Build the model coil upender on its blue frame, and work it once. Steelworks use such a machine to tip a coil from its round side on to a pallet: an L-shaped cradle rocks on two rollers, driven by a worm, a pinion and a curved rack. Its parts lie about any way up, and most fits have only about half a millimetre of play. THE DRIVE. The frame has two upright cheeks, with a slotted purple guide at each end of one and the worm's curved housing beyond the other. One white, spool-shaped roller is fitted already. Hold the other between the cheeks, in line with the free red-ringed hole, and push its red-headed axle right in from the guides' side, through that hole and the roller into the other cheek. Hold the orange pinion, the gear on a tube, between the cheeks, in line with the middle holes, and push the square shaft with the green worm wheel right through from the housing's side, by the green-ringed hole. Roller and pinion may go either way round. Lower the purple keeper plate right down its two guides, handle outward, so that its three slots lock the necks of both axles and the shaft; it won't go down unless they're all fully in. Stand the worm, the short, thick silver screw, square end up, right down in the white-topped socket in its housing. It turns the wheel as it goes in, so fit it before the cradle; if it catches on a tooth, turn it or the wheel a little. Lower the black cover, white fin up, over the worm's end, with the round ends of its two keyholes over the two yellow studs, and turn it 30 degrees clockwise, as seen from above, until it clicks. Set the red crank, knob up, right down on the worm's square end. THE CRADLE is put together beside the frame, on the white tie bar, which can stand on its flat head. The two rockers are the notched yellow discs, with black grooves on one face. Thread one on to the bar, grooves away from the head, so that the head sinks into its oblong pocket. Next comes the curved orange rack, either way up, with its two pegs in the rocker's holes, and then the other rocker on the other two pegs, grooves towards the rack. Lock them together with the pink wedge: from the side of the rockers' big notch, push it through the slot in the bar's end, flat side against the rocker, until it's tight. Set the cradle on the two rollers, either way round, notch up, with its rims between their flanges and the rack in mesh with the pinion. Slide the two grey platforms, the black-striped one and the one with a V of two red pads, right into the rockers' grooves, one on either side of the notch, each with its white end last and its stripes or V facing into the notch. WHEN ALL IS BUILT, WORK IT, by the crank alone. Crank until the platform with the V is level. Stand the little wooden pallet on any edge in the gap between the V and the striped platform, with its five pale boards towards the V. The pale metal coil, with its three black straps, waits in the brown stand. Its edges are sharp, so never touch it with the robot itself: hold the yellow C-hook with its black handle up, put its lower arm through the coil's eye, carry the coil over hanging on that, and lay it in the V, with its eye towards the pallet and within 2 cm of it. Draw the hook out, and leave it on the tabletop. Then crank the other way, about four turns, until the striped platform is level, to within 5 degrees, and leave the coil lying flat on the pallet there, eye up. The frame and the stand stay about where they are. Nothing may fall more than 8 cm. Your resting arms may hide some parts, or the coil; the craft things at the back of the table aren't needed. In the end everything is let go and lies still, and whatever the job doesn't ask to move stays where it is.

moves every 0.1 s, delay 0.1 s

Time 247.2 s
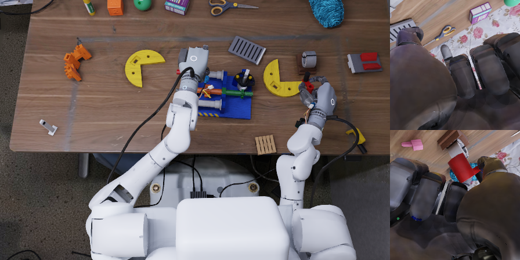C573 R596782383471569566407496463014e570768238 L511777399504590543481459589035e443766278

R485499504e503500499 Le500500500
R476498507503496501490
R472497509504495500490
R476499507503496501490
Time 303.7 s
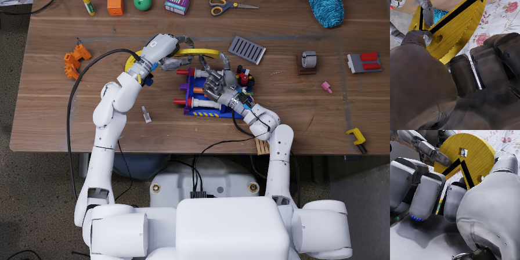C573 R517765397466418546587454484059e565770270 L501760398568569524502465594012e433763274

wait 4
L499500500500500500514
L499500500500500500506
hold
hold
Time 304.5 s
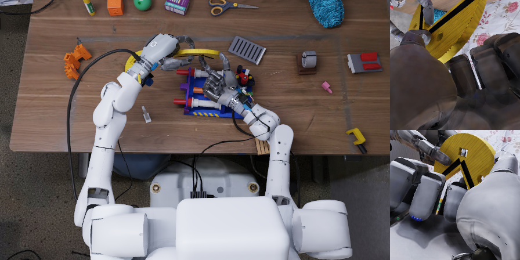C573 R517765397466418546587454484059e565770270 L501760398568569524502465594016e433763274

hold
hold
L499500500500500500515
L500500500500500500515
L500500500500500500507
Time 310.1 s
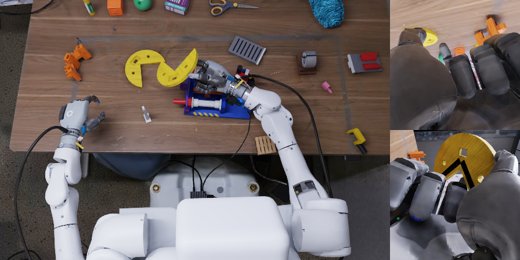C573 R496763382412466466548445431058e587767281 L420796364523588542454472584027e429754221

R491504494515495491490
R490503494515495491490
R491503495516494490490
R491503494516494491490
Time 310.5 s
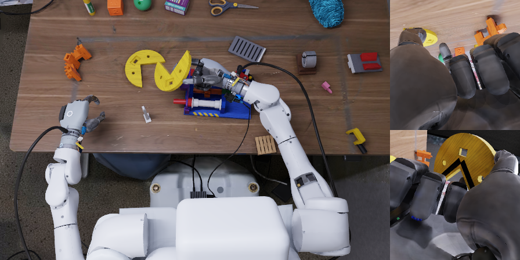C573 R492764379412487454547456423058e589765286 L420796363523588542454472584027e429754221

R491503495516494491490
R491504494515494491490
R491503495515494491490
R491504495515494491490
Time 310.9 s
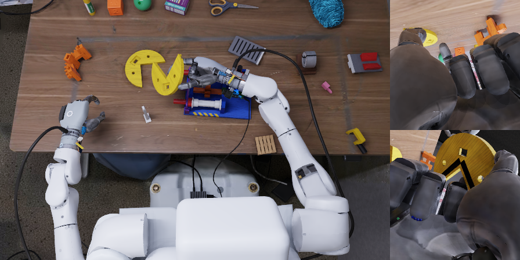C573 R489765376416506447549467419058e589763291 L420796363523588542454472584027e429754221

R491503495515494491490
R492503495516494490490
R492503495516494490490
R491502494515493491490
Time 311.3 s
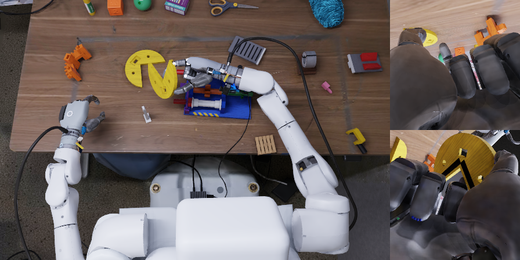C573 R485767374424533444553481417058e590760298 L420796363523588542454472584027e429754221

R491502494515493491490
R491503495515494490490
R491503495515494490490
R491501494515493491490
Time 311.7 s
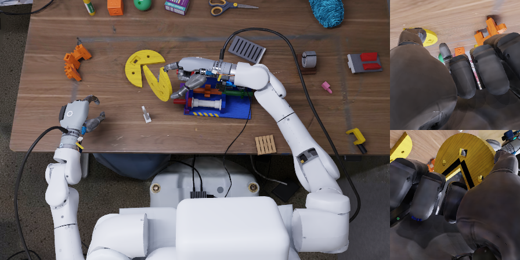C573 R482769371433552446558490419058e591757302 L420796363523588542454472584027e429754221

R491501494515493490490
R491502495515494490490
R491502494515493490490
R492502494514494491490
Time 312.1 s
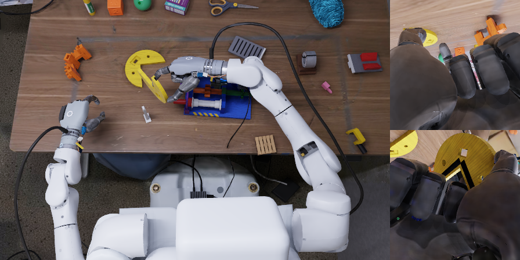C573 R478770369448573456565500424058e591754307 L420796363523588542454472584027e429754221

R493501495512495492490
R494501496510496494490
R494502497509496494490
R494503497509496493490
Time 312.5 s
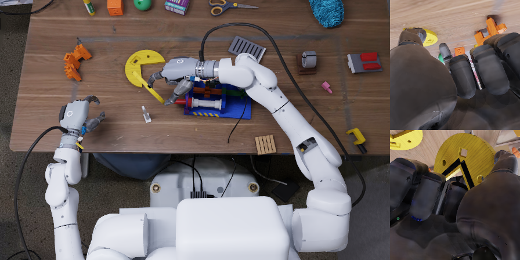C573 R476772367459585466571506429058e591751310 L420796363523588542454472584027e429754221

R494502496510496493490
R495500497506498496490
R498499498
hold
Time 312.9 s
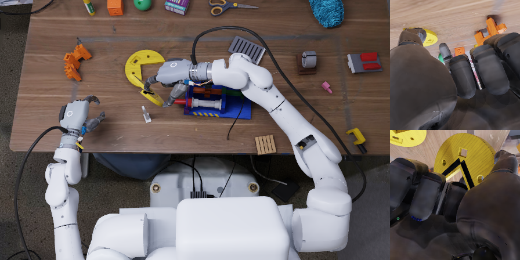C573 R474772365467590473574508433058e590750311 L420796363523588542454472584027e429754221

hold
hold
R501501502
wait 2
R497503499506498496490
R493505496512495491490
R489503491514493490490
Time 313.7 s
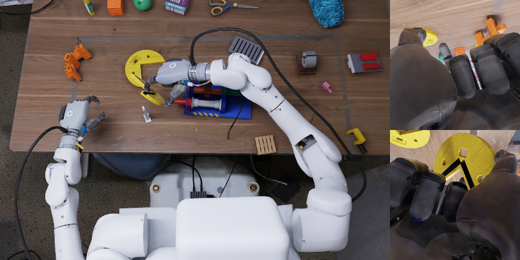C573 R474774365471593478575508435058e590750312 L420796363523588542454472584027e429754221

R488501491515494490490
R488503492515494490490
R487503491515494490490
R488504491514494489490
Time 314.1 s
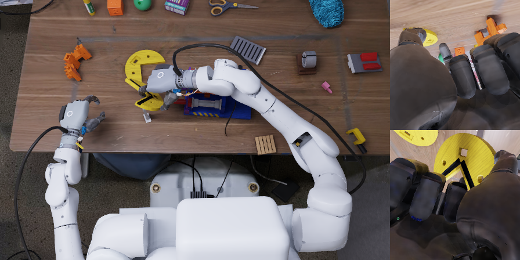C573 R471776363487599498581510443058e588748315 L420796363523588542454472584027e429754221

R488504489514494489490
R488504490515495490490
R487505490515495490490
R487506489514495490490
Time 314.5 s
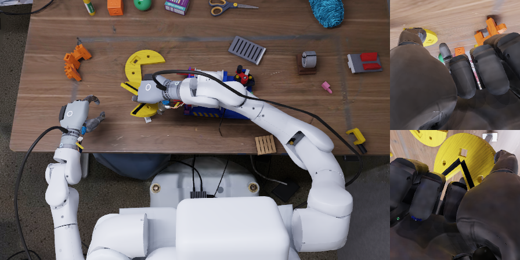C573 R468779361500598517586509449058e584747317 L420796363523588542454472584027e429754221

R488506489514495489490
R488508489515495489490
R487508489515495490490
R488509488513496491490
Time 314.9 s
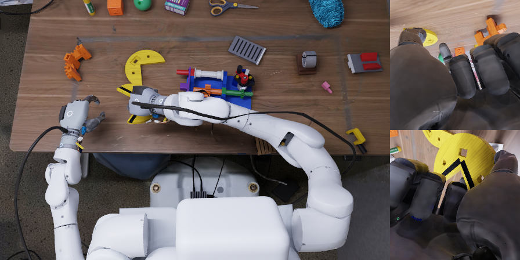C573 R464782358515590542590505456058e578746318 L420796363523588542454472584027e429754221

R490508490511497492490
R492506491509497493490e488495505
R494503495504498496490e494494506
R496503497505499497490
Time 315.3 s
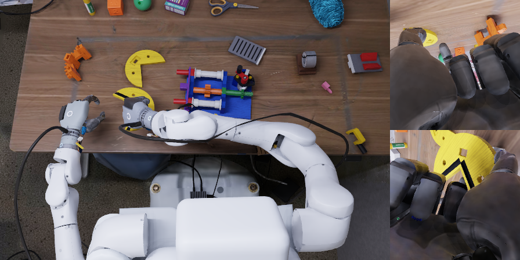C573 R461785355522581555592502460058e573746319 L420796363523588542454472584027e429754221

R496504498507499496490
R494506493507498495490
R493506494507498495490
R495504496504499496490
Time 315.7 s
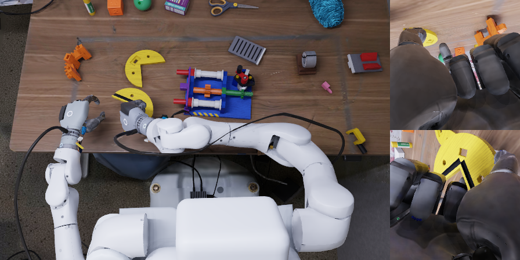C573 R460787355525574562592501461058e570746319 L420796363523588542454472584027e429754221

R497502497
Re500496504
Re502496504
hold
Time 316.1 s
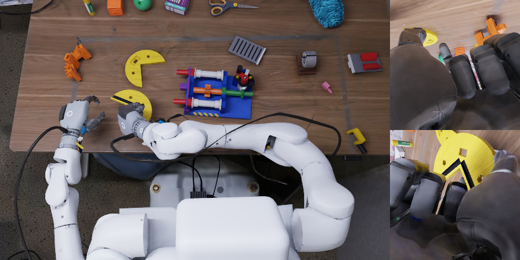C573 R459788353527571565592500462058e568745319 L420796363523588542454472584027e429754221

hold
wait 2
R500502500
R500504501
R500506501
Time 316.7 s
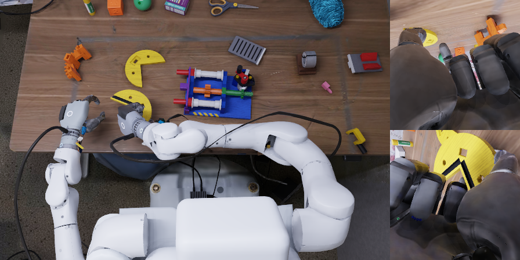C573 R459788353527571565592500462058e568745320 L420796363523588542454472584028e429754221

R500506500
R501506499
R500506500
R500506500
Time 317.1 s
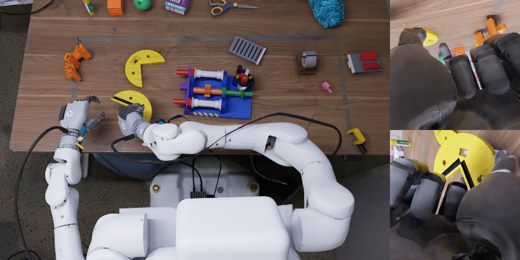C573 R459790354527571565592500462058e568745319 L420796363523588542454472584028e429754221

R500506500
R500507500
R501508500
R501508500
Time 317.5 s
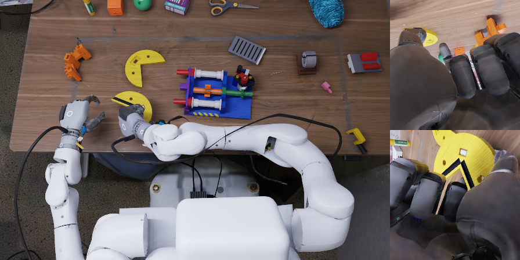C573 R459792354527571565592500462058e568746319 L420796363523588542454472584028e429754221

R500506499e502498502
R500503500e502497503
hold
hold
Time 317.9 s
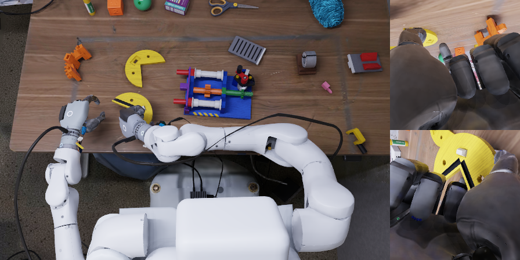C573 R459794354527571565592500462058e569746319 L420796363523588542454472584028e429754221

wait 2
R500510500
R500520500
R501526499
R501526498
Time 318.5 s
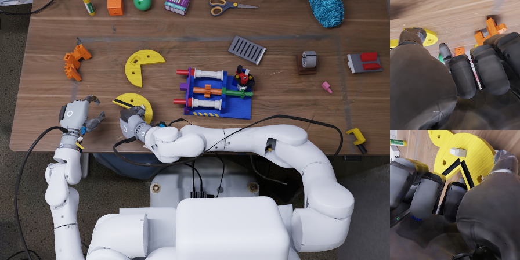C573 R458799354527571565592500462058e569747318 L420796363523588542454472584028e429754221

R501526498
R501524498
R501516498
R500513499
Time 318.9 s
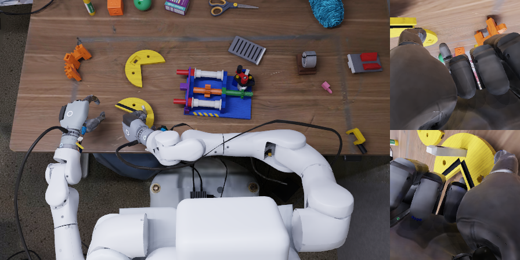C573 R459807354527571565592500462058e569749316 L420796363523588542454472584028e429754221

R499512500
R500513499
R499510498
R498505498500500501490
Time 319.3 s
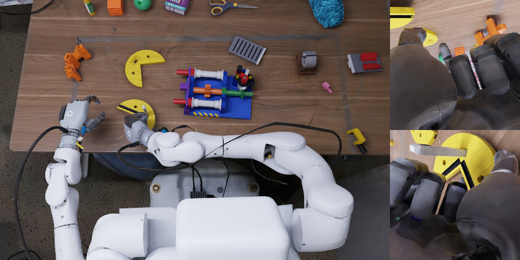C573 R459813354527571565592499462058e569750314 L420796363523588542454472584028e429754221

R498504498
R499505499
R500506499
R500506499
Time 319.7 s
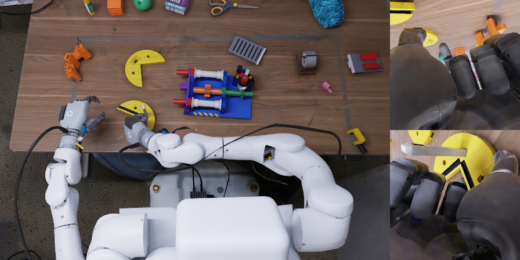C573 R459815354527571565592500462058e569751313 L420796363523588542454472584028e429754221

R499505499
R499505499
R498502499
R498500498
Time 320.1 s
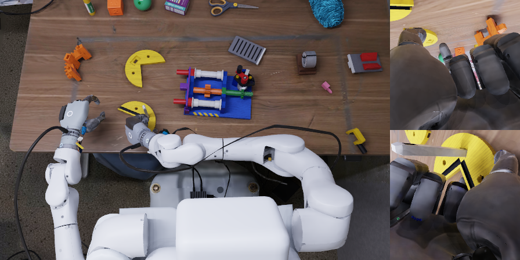C573 R459817354527571565592500462058e569751313 L420796363523588542454472584028e429754221

R498500498
R499500498
R499500498
R498500498
R499500498
R499500498
R499500498
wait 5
R499500500500499500514
R499500500500499500505
hold
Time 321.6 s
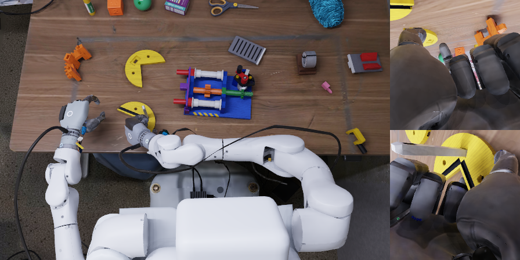C573 R459817354526571565593501462059e569751313 L420796363523588542454472584028e429754221

hold
hold
hold
R501499501500500500514
R501497501500501500514
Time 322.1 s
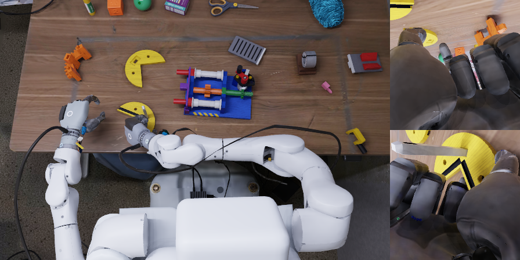C573 R458817354526571565593500463063e569751313 L420796363523588542454472584028e429754221

R501498500500501500507
hold
R498492498
R497485495
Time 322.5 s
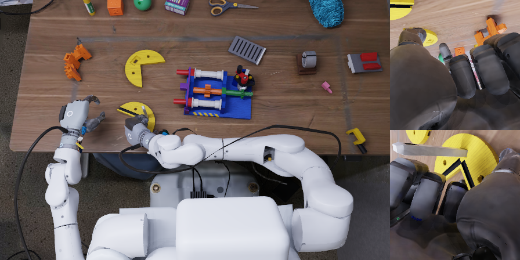C573 R459816353527571565593500462071e569751313 L420796363523588542454472584028e429754221

R493471490
R491462486
R492473492
R495488498
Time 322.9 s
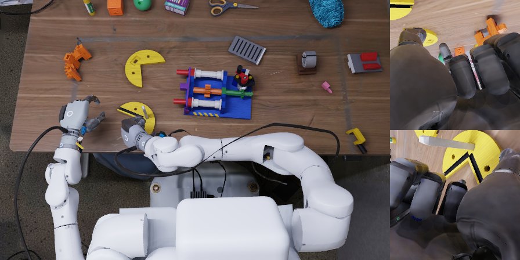C573 R457807349527571565592500462071e568750314 L420796363523588542454472584028e429754221

R500498501
hold
hold
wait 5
R515500500 L492494512495495499500
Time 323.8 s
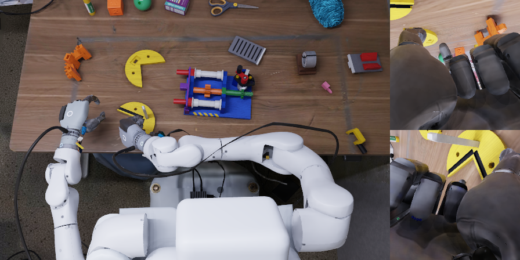C573 R457805349526571565592500462071e568750314 L420796363523588542454472584028e429755222

R529500501 L485489523491491498500
R528502502 L490484524495493499500
R528501501 L490486526495493499500
R533500501 L486491528491490498500
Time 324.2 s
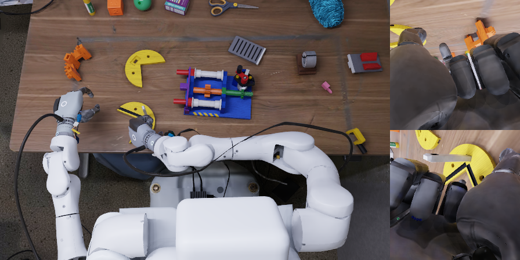C573 R465805349526571565592501462071e576750314 L415794370521592535444482581028e428757229

R527501502 L491488524495493499500
R526500501 L492489526495493499505
R532499500 L486495528491490498505
R527501502 L490492525494493499500
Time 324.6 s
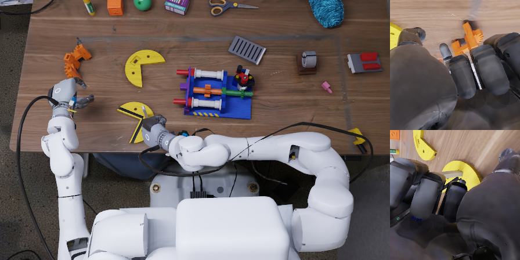C573 R475805349526572565593501462071e586749314 L410793377519594527435491576030e427760239

R511500501 L490492526494493499500
L485498529491490498500
L490495525494493499500
R502501501 L491494526494493499500
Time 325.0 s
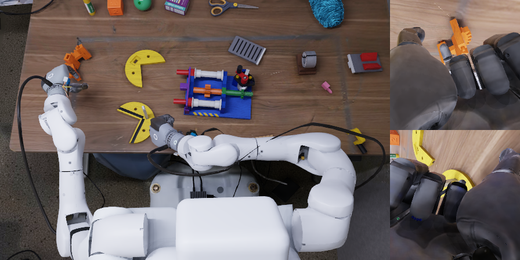C573 R481805350526571565592500462071e592748313 L403792387518597518425502566031e424760256

R502501501 L485498528490490498500
L489496524494493498500
L489495526494493499506
L484501528490490499506
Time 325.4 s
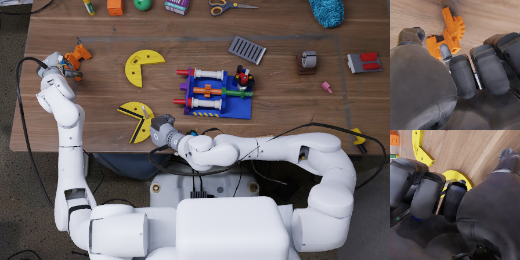C573 R482805350526571565592500462072e592748313 L398790396519598511419509558031e421757273

L489497524494493499500
L490497524495493499500
L487503522492492498500
L489501523493492498500e503474542
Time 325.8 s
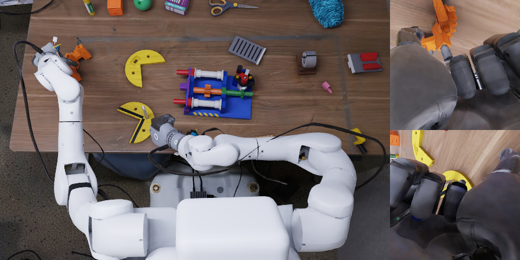C573 R482805350526571565592500462072e592748313 L391792405520598501412518544036e422750291

L494498515497496499500
L494500511497497500500
L493503510496496500500
L494502511496496500500
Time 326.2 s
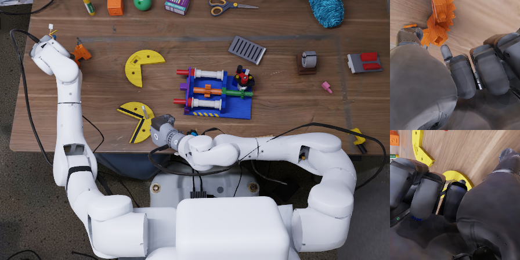C573 R482805350526571565592500462072e593748313 L388793411522597496410522537036e423744302

L496501510497497500500
L496501508498497500500
L496502507498497499500
L496502507498498499500
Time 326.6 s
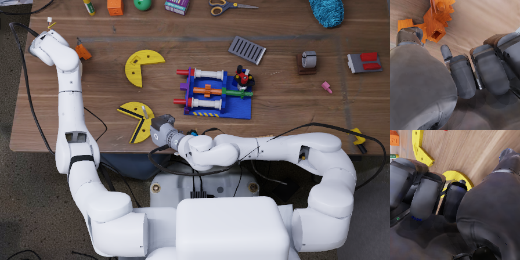C573 R482805350526571565592500462072e593748313 L386794414523597493408524531036e425739309

L496501507498498500500
L498501506498498500500
L499500503
hold
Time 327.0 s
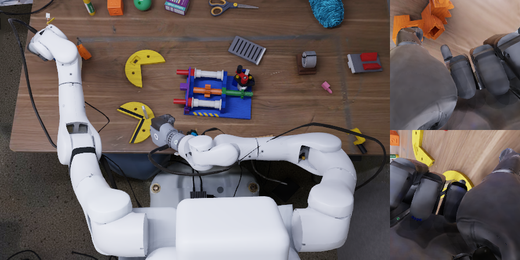C573 R482805350526571565592500462072e593748313 L384794417524597491408526528036e427735314

hold
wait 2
L498513502
L497526503
L501529500
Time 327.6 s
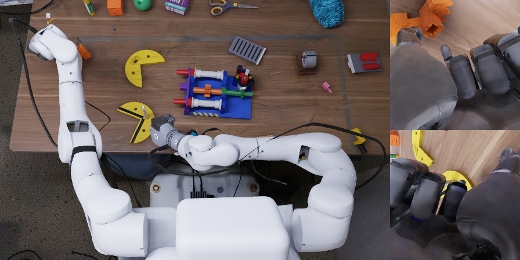C573 R482805350526571565592500462072e593748313 L383796417523597491407524528036e427734315

L502523499
L502515499
L502511499
L501506499500499500489
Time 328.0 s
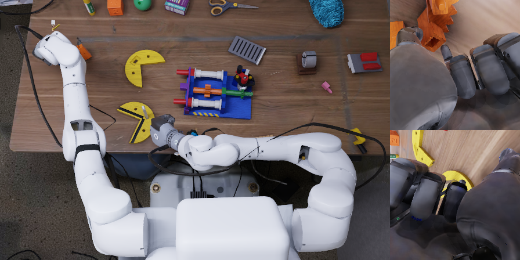C573 R482805350526571565592500462072e593748313 L384805418523597491407525528036e430735316

L501504499500499500489
hold
hold
hold
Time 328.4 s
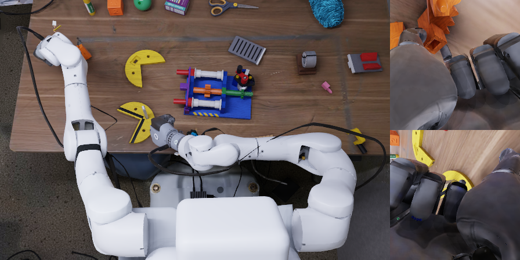C573 R482805350526571565592500462072e593748313 L384806418523597491407525528028e430735316

hold
L500501499500500500473
L500500499500500500473
L500500500500500500483
L500500500500500500483
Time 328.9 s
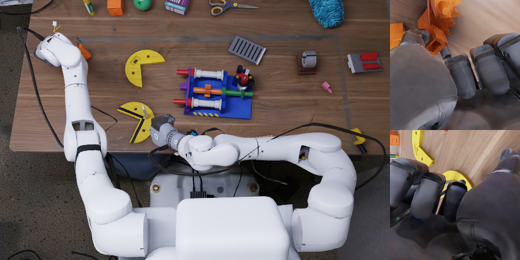C573 R482805350526571565592500462072e593748313 L384807417523597491407525528019e430735316

L500500500500500500483
L500494500
L500488500
L499480501
L499476501
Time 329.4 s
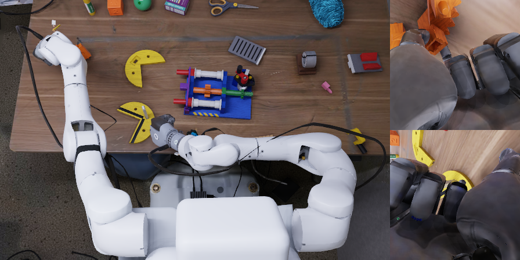C573 R482805350526571565592500462072e593748313 L385804417524597491407525527019e430735315

L499474501
L499475501
L500484502
L500493502
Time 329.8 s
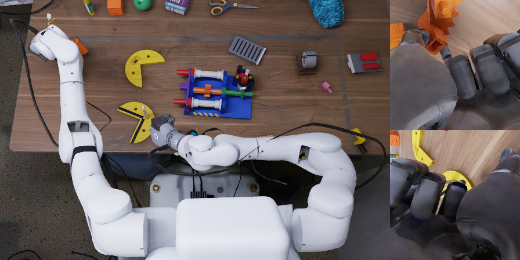C573 R482805350526571565592500462072e593748313 L384796417524597491407525527019e428735315

L500497501
L500498501
L500498501
L500498501
L500498501
L500498501
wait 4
R512500500
R525500501
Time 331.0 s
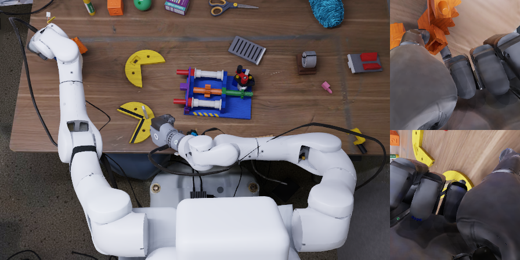C573 R482805350526571565592500462072e593748313 L384794417523597491407525528019e427734315

R532500501 L509492494501508500490
R531499501 L517484488502516500490
R518499501 L517484483503518500490
R506499501 L516487481503518500490
